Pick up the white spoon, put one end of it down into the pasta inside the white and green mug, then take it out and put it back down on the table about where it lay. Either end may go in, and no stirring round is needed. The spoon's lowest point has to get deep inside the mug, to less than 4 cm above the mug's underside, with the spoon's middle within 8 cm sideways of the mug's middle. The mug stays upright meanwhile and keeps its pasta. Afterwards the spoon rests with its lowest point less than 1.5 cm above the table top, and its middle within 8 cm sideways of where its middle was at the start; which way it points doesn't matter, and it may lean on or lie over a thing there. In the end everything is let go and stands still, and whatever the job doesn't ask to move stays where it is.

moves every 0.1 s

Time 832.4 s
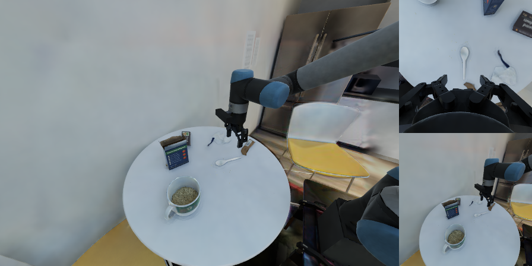C534 R539601376500600500465500594084

R499504500
R499505500
R500505500
R500504499
R501504499
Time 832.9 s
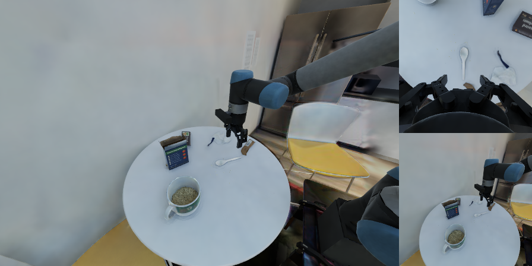C534 R538601377500600500465500594084

R501502499
hold
hold
hold
hold
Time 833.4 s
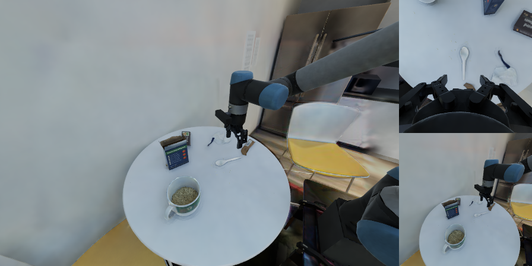C534 R538602376500600500465500594084

hold
hold
hold
hold
hold
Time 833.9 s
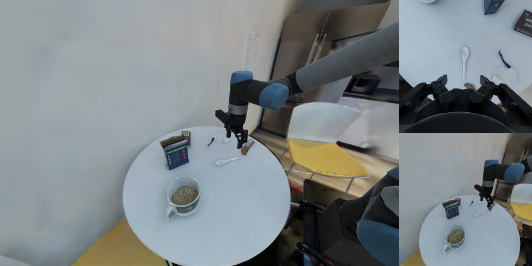C534 R539602376500600500465501594084

hold
hold
hold
hold
hold
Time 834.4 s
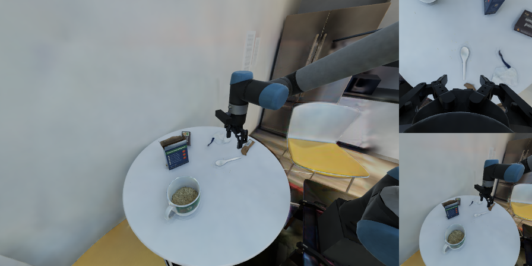C534 R539602376500600500465501594084

done
